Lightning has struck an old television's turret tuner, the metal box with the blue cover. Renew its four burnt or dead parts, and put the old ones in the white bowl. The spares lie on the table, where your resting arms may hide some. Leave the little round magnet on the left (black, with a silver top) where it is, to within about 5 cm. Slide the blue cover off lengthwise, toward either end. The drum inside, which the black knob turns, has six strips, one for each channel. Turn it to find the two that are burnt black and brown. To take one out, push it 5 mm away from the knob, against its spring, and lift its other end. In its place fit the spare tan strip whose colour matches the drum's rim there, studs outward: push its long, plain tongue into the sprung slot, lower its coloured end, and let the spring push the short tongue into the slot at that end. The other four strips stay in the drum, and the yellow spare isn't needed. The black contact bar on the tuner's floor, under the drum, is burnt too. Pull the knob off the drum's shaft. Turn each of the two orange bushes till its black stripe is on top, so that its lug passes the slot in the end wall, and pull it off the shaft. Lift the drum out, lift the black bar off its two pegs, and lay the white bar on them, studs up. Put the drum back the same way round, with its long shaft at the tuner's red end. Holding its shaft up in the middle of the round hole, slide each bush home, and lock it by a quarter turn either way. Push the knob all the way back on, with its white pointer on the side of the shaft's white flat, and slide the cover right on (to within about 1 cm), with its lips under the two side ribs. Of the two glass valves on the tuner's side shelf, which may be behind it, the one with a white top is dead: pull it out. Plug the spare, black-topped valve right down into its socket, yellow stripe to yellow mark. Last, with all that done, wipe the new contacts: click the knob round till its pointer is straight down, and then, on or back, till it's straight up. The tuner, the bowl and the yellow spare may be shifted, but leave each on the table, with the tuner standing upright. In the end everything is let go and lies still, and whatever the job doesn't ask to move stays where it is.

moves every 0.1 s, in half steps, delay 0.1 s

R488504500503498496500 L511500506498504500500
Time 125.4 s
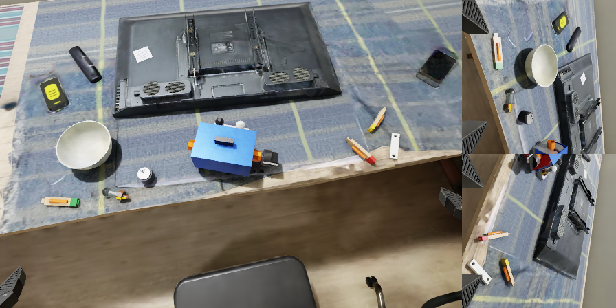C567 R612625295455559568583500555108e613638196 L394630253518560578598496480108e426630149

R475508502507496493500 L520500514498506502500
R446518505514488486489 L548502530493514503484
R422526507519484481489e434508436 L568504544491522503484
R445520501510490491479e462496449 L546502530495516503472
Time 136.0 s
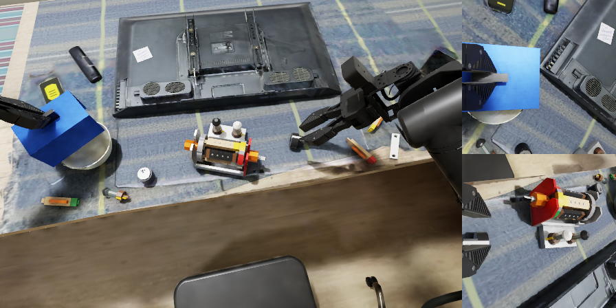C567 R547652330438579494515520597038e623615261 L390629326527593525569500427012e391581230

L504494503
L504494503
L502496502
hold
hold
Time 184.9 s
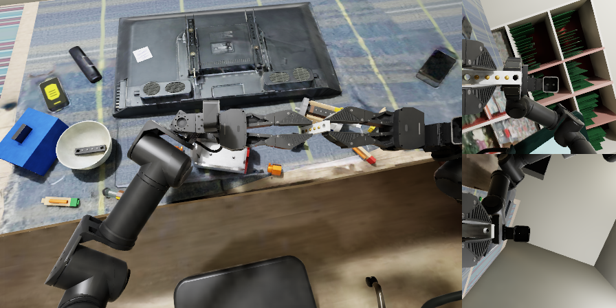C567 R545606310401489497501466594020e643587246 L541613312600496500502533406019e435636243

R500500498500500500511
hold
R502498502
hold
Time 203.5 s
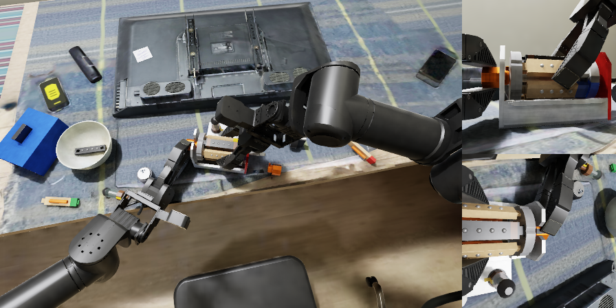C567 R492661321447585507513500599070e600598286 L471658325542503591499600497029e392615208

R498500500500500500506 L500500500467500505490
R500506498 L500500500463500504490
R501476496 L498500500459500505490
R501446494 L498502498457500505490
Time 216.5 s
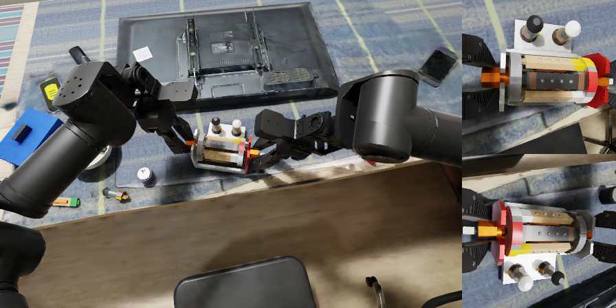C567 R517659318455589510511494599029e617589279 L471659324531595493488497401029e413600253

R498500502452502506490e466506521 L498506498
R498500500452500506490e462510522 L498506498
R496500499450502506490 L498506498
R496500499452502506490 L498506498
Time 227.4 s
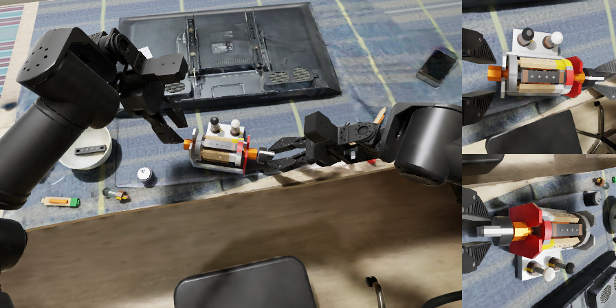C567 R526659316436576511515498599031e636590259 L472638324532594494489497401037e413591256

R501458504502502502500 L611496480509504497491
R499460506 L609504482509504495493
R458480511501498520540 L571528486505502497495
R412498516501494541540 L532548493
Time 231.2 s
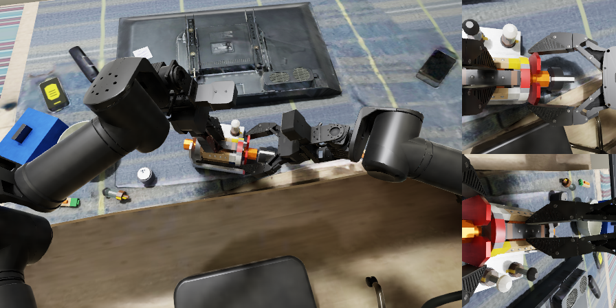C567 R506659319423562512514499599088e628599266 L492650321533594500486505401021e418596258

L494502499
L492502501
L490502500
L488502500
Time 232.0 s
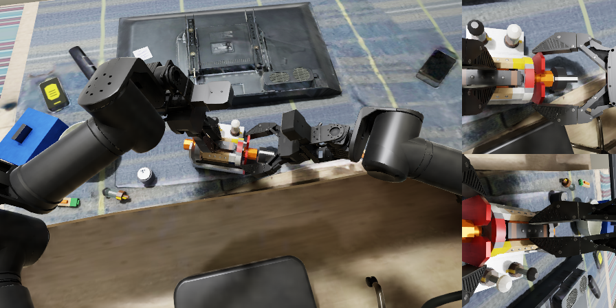C567 R506659319422562512514499599088e628599266 L491650321533594500485505401021e416597257

L498498500496500485490
L496496501497498483490
L496496501496498485490
L496500501497500491490
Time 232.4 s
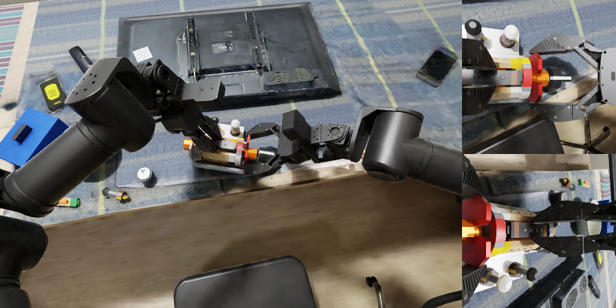C567 R506659319422562512514499599088e628599266 L491649321542591498485505401021e415598255

L496502501
L496504501
L496504499
L496504499
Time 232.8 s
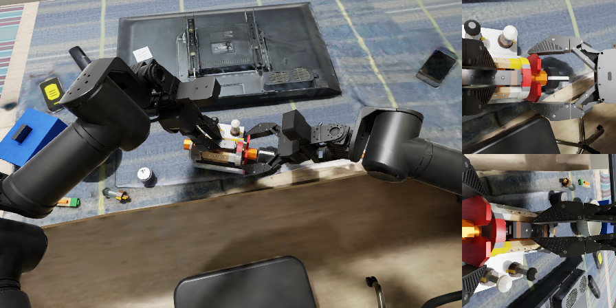C567 R506659319422562512514499599088e628599266 L491648321545589498485505401021e414599254

L496504501
L496504501
L496504499
L496504499
L496504499
L496504499
L496504499
L498504500
L498504500
hold
L502500500499498494490
L506496499498498488490
L511496498497500491490
L515498496
L519498495
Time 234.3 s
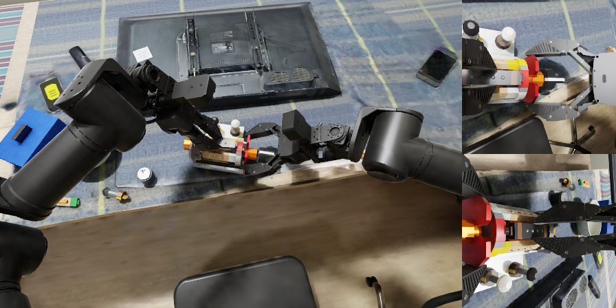C567 R506659319422562512514499599088e628599266 L492648321549587497486505401021e413601254

L519498495
L517486495
L509474495
L502466498
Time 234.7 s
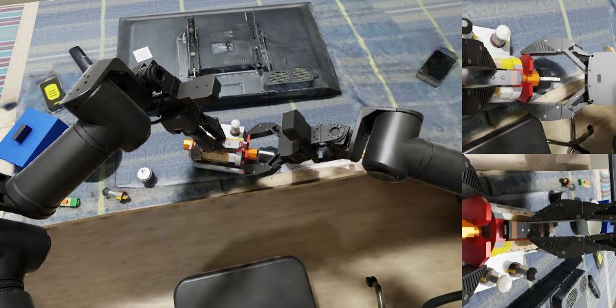C567 R506659319422562512514499599088e628599266 L494647320549587497487504401021e414600254

L500466500
R500500500500500500514 L473464502504500501490
R500500500500500500513 L449462504506498503490
R500500500500500500511 L432462507506496503490
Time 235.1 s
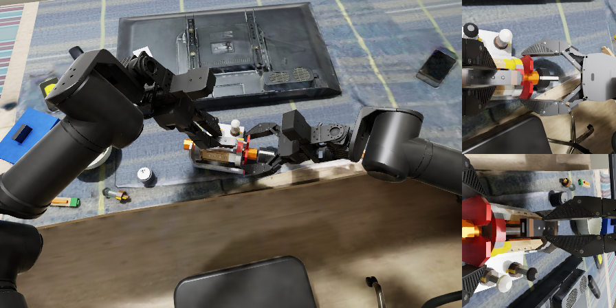C567 R506659319422562512514499599092e628599266 L489641320548587498487504401021e412598253

R500500500500500500506 L428464506505496505490
R519486497 L410474507507496505490
R536472494 L395482509507496505490
R545462497 L379492508507492507490
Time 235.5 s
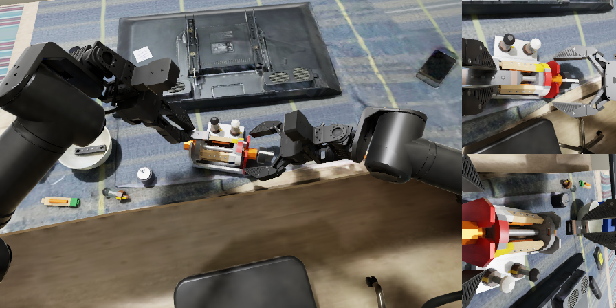C567 R508658318423562511514499599100e630598264 L472636321545589502490508401021e404594247

R545462497500502500500 L377492510507492507490
R575478500495512491489 L375494509507494507490
R603492501491522482489 L374494511507494507490
R617500505490526478480 L374494511507492507490
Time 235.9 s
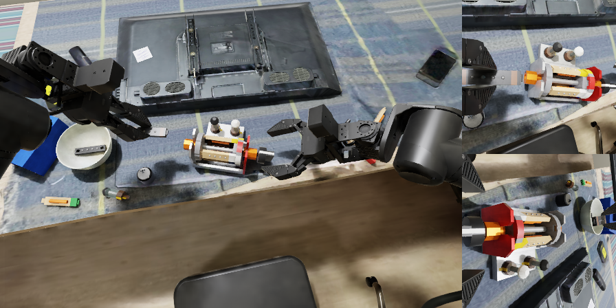C567 R522654317426566514520502598096e637591257 L445636323539592509495511401021e397592238

R617500503490526478485 L374494511507492507490
R619500504491526478480 L379498510507492507490
R619500504491526478486 L383502511507492507490
R619500504490526478480 L399520507507494507490
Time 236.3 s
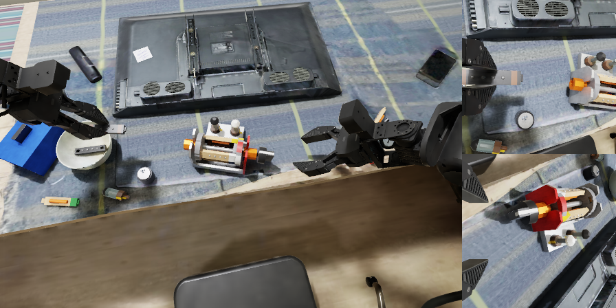C567 R547655318442579520539505592074e643581248 L419637325533593515500516401021e393590233

R617500503490526478485 L415536508505494507490
R619500506490528478479 L435546503503494505490
R619500506489528480485 L449546504504496503490
R619500506489526480480 L465532502
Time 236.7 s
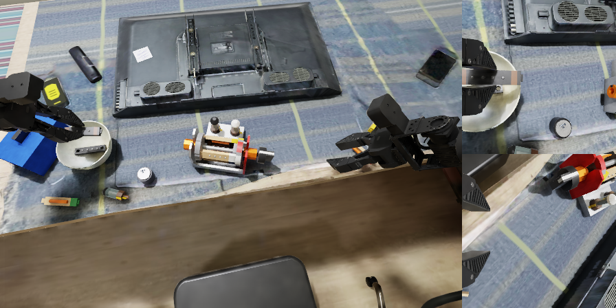C567 R572657317460589522557505582052e645576241 L402644326528594520504520402021e393591232

R619500506490526478486e502474486 L482520501500498502490
R605500505491524480480e501476492 L497508504
R595506500491522482485
R563504496494516489490 L504498503
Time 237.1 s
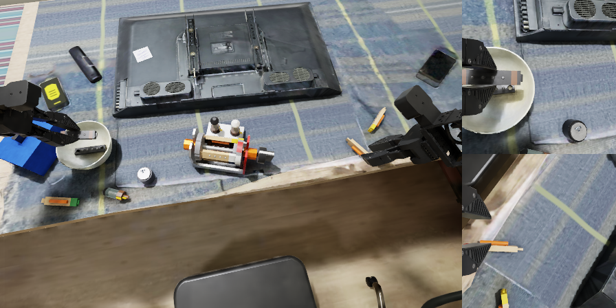C567 R595658318478595521571501570031e646572239 L397648326526594520505520402021e393592232

R538498500497510493500 L504498503
R516498501 L504498503
R504498501 L506498503
L506498503
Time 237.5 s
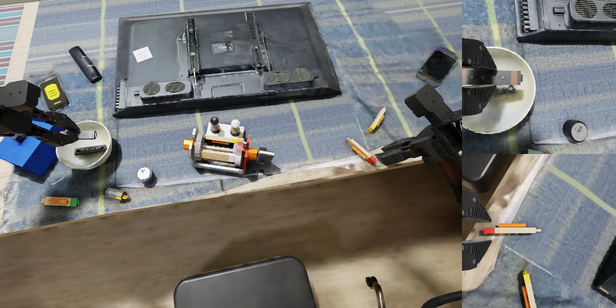C567 R602658318483597520576499565024e646572239 L397648326526594520505520402021e393592232

L506498503
L506496503
L506496503
L506498501
L506498501
L506496503
L506498503
L506498503
L506498503
L506498503
L506498503
L504498501
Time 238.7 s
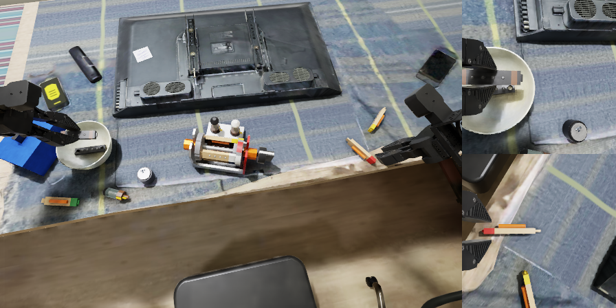C567 R602658318483596520576499565024e646572239 L397648326526594520505520402021e393592232

hold
hold
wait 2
R500526502 L500516500
R497554504 L502536502
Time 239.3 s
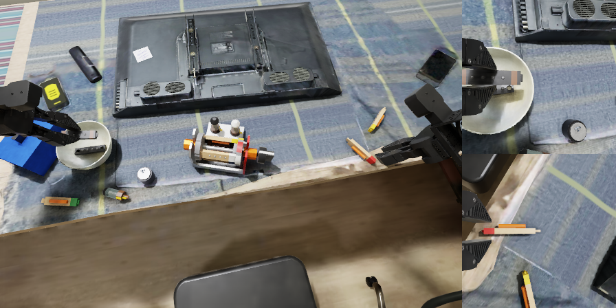C567 R602658319483596521576499565024e646572239 L398648326527594521504520402021e393593232

R501552496 L500550498
R501534494 L502550498
R504522501 L500550498
R502522500 L502550498
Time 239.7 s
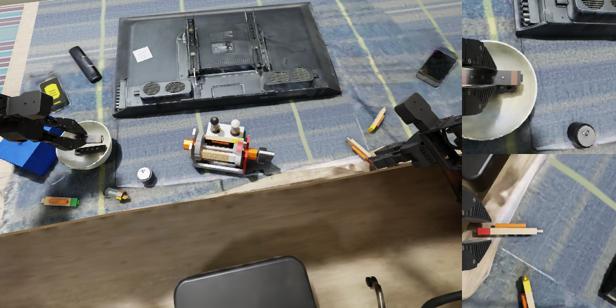C567 R602666319483596520576500566024e646573240 L398657327527594521505521402021e394595233

R502522500 L500530498500500500514
R502522498 L500512498500500500511
R502514498500500498475 L500502500500500500509
R502508498500500498475
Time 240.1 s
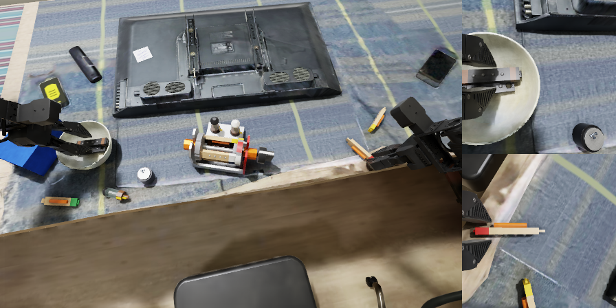C567 R602669319483596521576499565020e646574240 L398662327527594521505521402029e394597233

R500504498498498500484
R500504498498500500490
R500504498500500500490
R500504498500500500490
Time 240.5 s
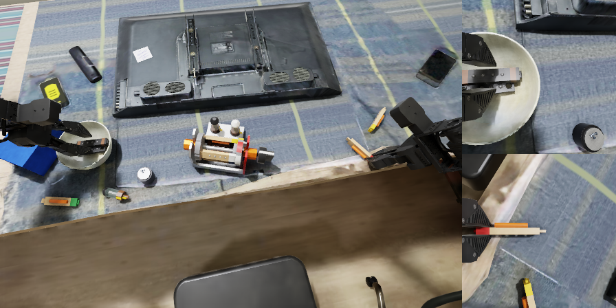C567 R602670319483596521575499566010e646574240 L398662327527594521505521402031e394597233

R503476496 L500472498
R503448496 L500442500
R501456506 L499424506
R501484506 L499426504
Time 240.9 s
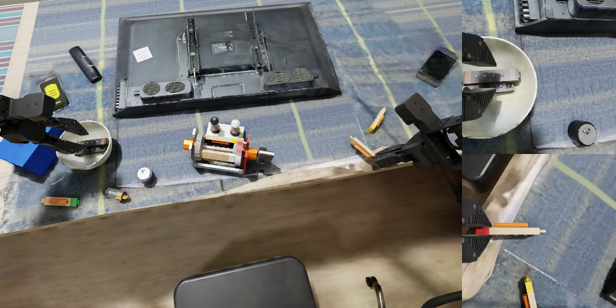C567 R602664318483597520575499566010e646573239 L398655326527594520504520402031e394595233

L500454502
L499482504
hold
hold
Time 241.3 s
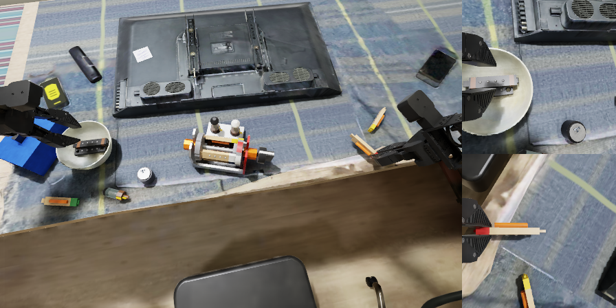C567 R602663319483596521575499566010e646573239 L398648326527594521504521402031e393592232

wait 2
R489494502502494498490 L512492502498500498500
R479486507507490495490 L524488502497498495500
R447468515520478491490 L556474507493496491500
R425454522528470489490 L582462510490494488500
R402440526535460486490 L607448516490494484500
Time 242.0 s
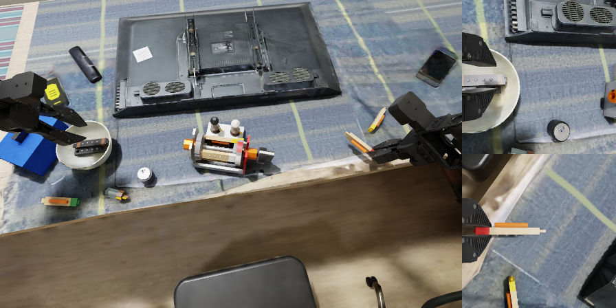C567 R596659321486595528568489573010e646574241 L406644327531594517509515402031e394592234

R394434529539454482490 L615444515489492482500
R384430529539452482490 L619442516487492482500
R384430529539454482490 L619442516487492482500
R382428529541454485490 L619440516487492482500
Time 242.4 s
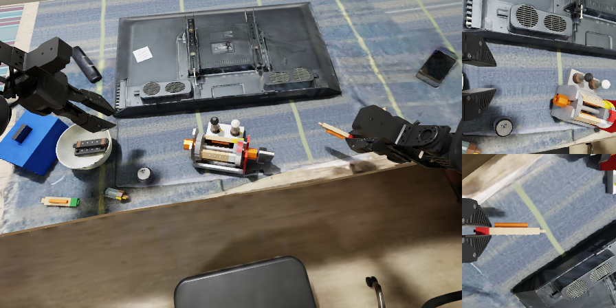C567 R576646327487586549539459583010e643579247 L430634330542590511517504401031e398590241

R384430525539452484490 L617440514487490484500
R385436521539452482490 L617440514487490484500
R385438519538454482490 L617442514487492482500
R386442517536454482490 L617442516487492482500
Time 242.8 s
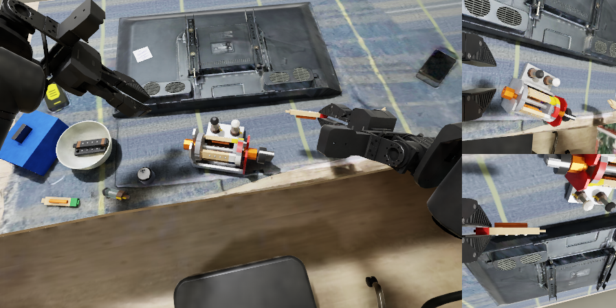C567 R553631334478571567505432573010e637585258 L455622333553584504523490403031e406587250

R387438520538454480490 L615442517487490482500
R391442520538454480490 L615440515487490482500
R394442525538454480490e479494527 L615442515487490482500
R411448526534460481490e482500523 L603446515489490482500
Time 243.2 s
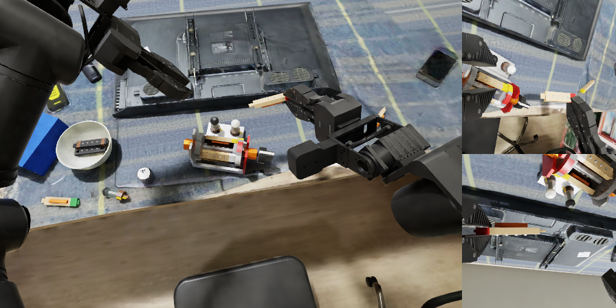C567 R529617338462554575473416546010e632583265 L479610336564577500528476407031e418583260

R419456521529466485490 L591452513489490484500
R444468517522478490490 L559468510491494490500
R465480512513486494490 L538478504495498493500e521480510
R485492506505494497490 L513490504e504486501
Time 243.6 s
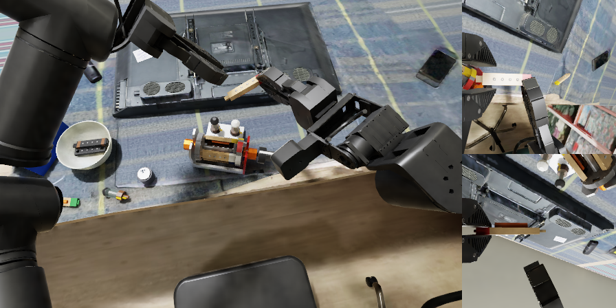C567 R515608342450544575457413522010e629583269 L496602337572570498529467410031e429580266

R495494503 L499500504
hold
hold
hold
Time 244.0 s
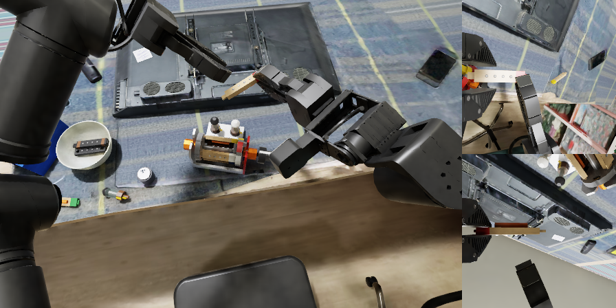C567 R514607343450543575456413520010e629582270 L497601338572569498530466411031e429579266

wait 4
L512512500
L526524502502500500500
L535530500
L535530498
L527522498
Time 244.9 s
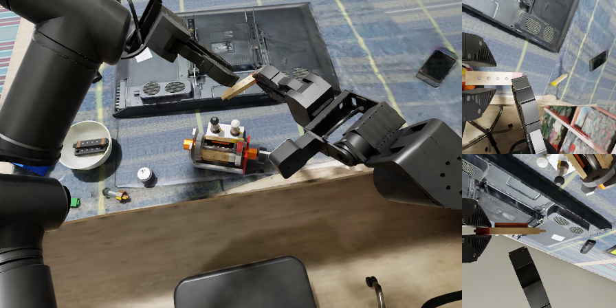C567 R514607343450543575456413520010e628582270 L502606339572570499530468410031e431581267

L518512499
L512508500
L511510498
L507506497500500500468
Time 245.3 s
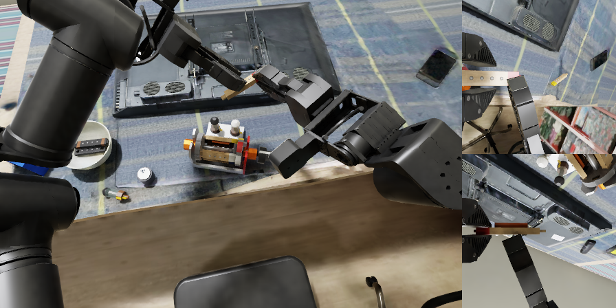C567 R514607343450543575456413520010e628582270 L505609338572570499530467410031e432583267

L504500499500500500468
L502498500500500500478
L502498500500500500479
L502498500500500500479
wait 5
R500500498500500500514
R500502498500500500513
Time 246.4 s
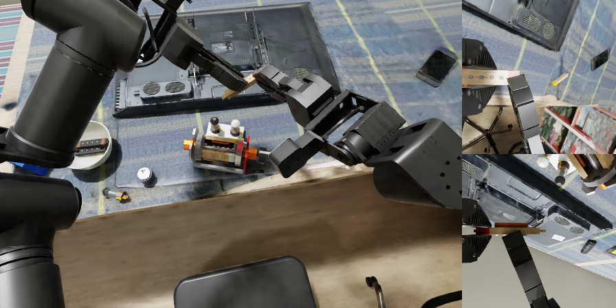C567 R514607343450543575456413520010e628582270 L506610338572570499530467410021e433584267

R500502500500500500511
hold
hold
hold
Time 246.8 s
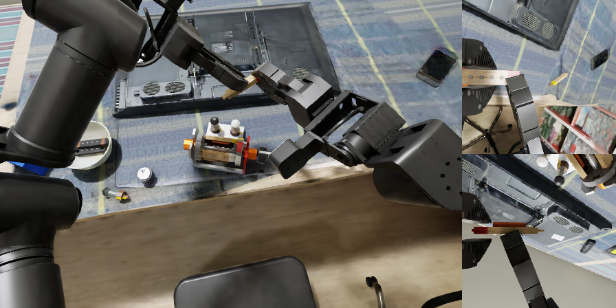C567 R514607342450543575456413520021e629582269 L506610338572570499530468410021e433584267

hold
R513492484
R524482466
R527478460498500502500
R527480462495502503500
R516516468475506514514 L484546475515518509490
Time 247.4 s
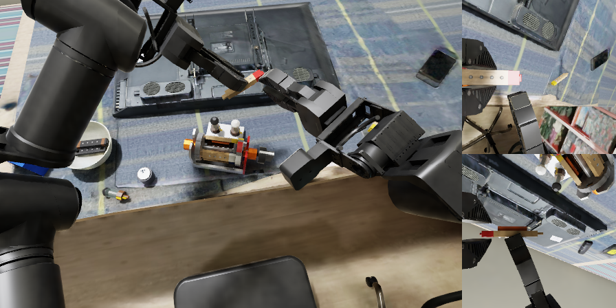C567 R518605336450544574456413522022e632581265 L506610338572570499530467410021e432585267

R503552472455510525514 L470590450528536517490
R498566475447514528523 L462620439529542523490
R496570477442514529517 L468618436531546523490
R493572479442514531524e501530494 L471604440527540521490
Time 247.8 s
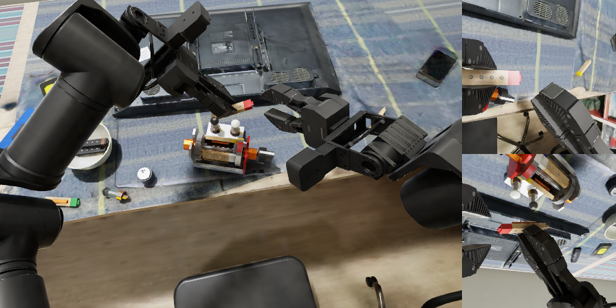C567 R518617329446558560474420554041e634583263 L500626330562578497509489401021e422592261

R495572481442514529517e504534490 L475592445523536518490
R495578479442514529524 L484564463516524511490
R495576481442514531517 L490542476507514507490
R499580482440514529524 L496520489504508503490
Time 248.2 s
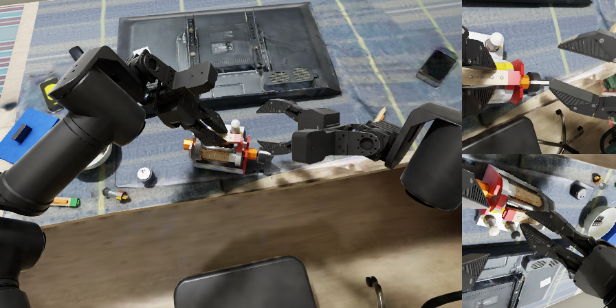C567 R515634323434567535497452588070e634589262 L495642320552585497487504401021e414598255

R501582482440516529517 L499508496e501510496
R501574484447514526525 L500504500
R501568484452512520518
R500548488467508515512
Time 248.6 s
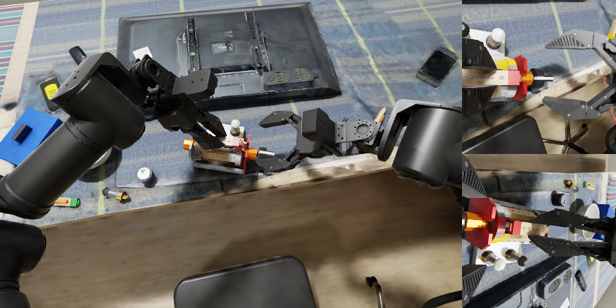C567 R515647319425564518511486598092e635593260 L494643320552585497485505401021e413599254

R499530492480504509500e497522493
R501514494489502504500e499516496
R500504498
hold
